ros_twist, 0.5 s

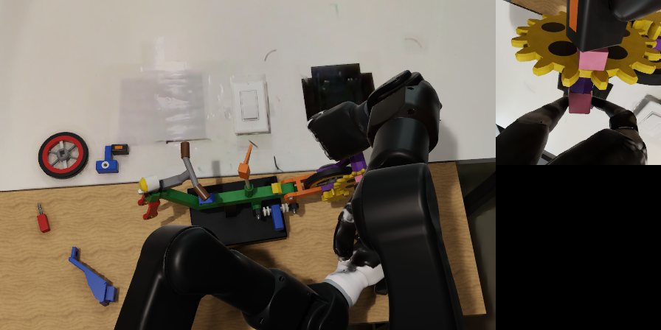R 513 -203 178, 36 -30 -88, -15 91 -38, 22, tips 15 90 168, 14 129 188, 6 91 124, -8 97 116, -31 110 118. L 412 -197 209, 97 -7 24, 6 -88 -48, 16, tips -11 101 162, -12 143 169, -3 110 116, 11 112 111, 35 114 109. Camera 139 15 1118, 35 -4 -94, -12 -99 0

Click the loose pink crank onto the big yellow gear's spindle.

right_twist: {linear: {x: 0.001, y: 0.007, z: 0.002}, angular: {x: -0.14, y: -0.02, z: 0.01}}
right_gripper: {position: 0.000}
right_thumb: {thumb_x: 0.000, thumb_y: 0.000, thumb_z: 0.000}
right_index: {index_x: 0.000, index_y: 0.000, index_z: 0.000}
right_middle: {middle_x: 0.000, middle_y: 0.000, middle_z: 0.000}
right_ring: {ring_x: 0.000, ring_y: 0.000, ring_z: 0.000}
right_little: {little_x: 0.000, little_y: 0.000, little_z: 0.000}
left_twist: {linear: {x: -0.001, y: 0.004, z: -0.002}, angular: {x: 0.00, y: 0.00, z: 0.00}}
left_gripper: {position: 0.000}
left_thumb: {thumb_x: 0.000, thumb_y: 0.000, thumb_z: 0.000}
left_index: {index_x: 0.000, index_y: 0.000, index_z: 0.000}
left_middle: {middle_x: 0.000, middle_y: 0.000, middle_z: 0.000}
left_ring: {ring_x: 0.000, ring_y: 0.000, ring_z: 0.000}
left_little: {little_x: 0.000, little_y: 0.000, little_z: 0.000}
